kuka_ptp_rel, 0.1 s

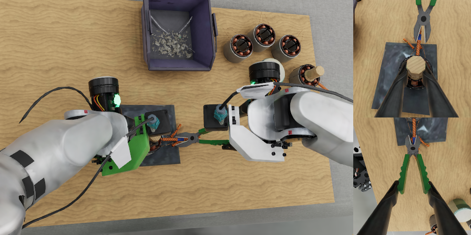R joints -65 -41 73 -12 63 22 75, 251 -83 125, 1 18 -98, 100 -8 -1, 36. L joints -63 30 -96 18 -47 -26 -1, 258 16 72, 5 -80 -60, -100 -6 0, 18. Camera 161 202 712, 18 -33 -93, -10 -94 32

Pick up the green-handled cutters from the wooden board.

R: PTP_REL {A1 -0.06, A2 0.01, A3 0.54, A4 0.02, A5 -0.13, A6 -0.17, A7 -0.48}
R: GRIP(33.2)
L: PTP_REL {A1 0.02, A2 0.03, A3 -0.01, A4 -0.08, A5 0.00, A6 0.04, A7 0.02}
L: GRIP(5.2)
